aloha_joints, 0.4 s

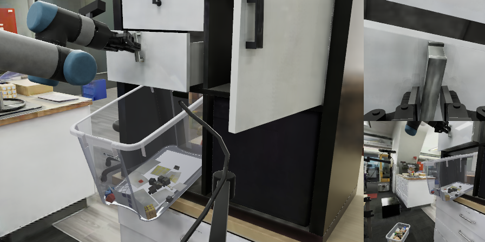R joints -189 -86 104 -180 -89 -17, 681 27 475, 94 -14 -31, -5 -96 28, 18. Camera -113 -741 570, 77 57 -28, 59 -80 0
[-3.304, -1.502, 1.815, -3.140, -1.560, -0.302, 0.22]

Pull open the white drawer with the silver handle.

[-3.310, -1.521, 1.834, -3.143, -1.556, -0.307, 0.00]
